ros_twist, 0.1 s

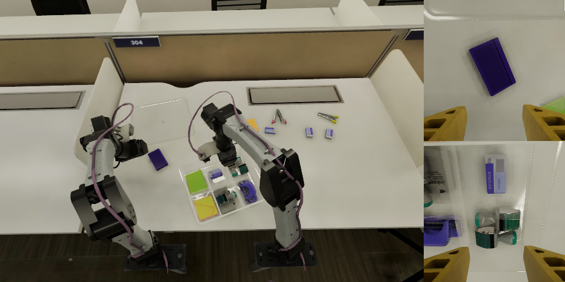R 326 -26 142, -2 -2 -100, 94 34 -2, 43. L 356 305 142, 40 -26 -88, 14 -93 34, 44. Camera -91 14 915, 54 1 -84, -2 -100 -2

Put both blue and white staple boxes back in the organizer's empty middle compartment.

right_twist: {linear: {x: -0.003, y: -0.002, z: 0.002}, angular: {x: 0.00, y: 0.00, z: 0.00}}
right_gripper: {position: 0.044}
left_twist: {linear: {x: 0.000, y: 0.000, z: 0.000}, angular: {x: 0.00, y: 0.00, z: 0.00}}
left_gripper: {position: 0.045}
